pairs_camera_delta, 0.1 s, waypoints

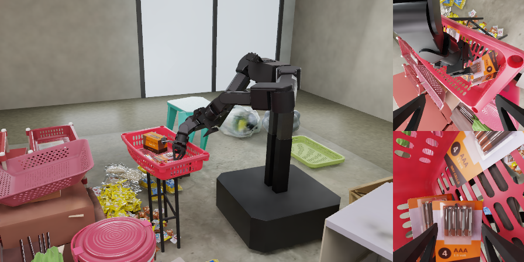R -105 151 1806, -24 92 -31, 1 32 95, 59. L 16 -16 1724, -55 59 60, 56 79 -25, 93. Camera 797, 0 -94 -34

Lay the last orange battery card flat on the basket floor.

R: position x=-2 y=+8 z=-5 rotation rx=+0.2 ry=-0.7 rz=-0.4 grip=+1 | L: position x=+0 y=+0 z=+1 rotation rx=+0.2 ry=+0.4 rz=-0.1 grip=+1
